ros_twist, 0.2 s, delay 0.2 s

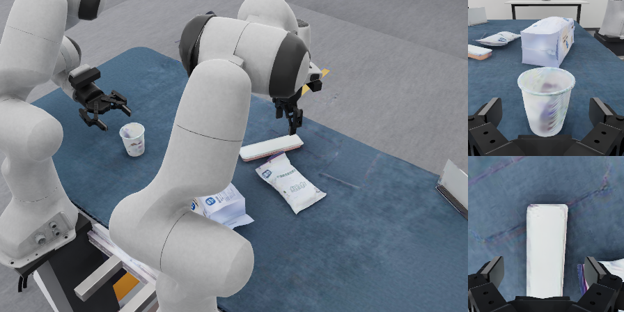R 633 -62 93, 1 0 -100, -49 -87 0, 78. L 335 352 87, -3 -97 -26, -100 3 0, 85. Camera -296 -593 963, 57 45 -69, 62 -79 0

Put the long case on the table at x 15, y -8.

right_twist: {linear: {x: -0.005, y: -0.005, z: -0.046}, angular: {x: -0.02, y: 0.02, z: -0.04}}
right_gripper: {position: 0.078}
left_twist: {linear: {x: 0.000, y: 0.000, z: 0.000}, angular: {x: 0.00, y: 0.00, z: 0.00}}
left_gripper: {position: 0.085}
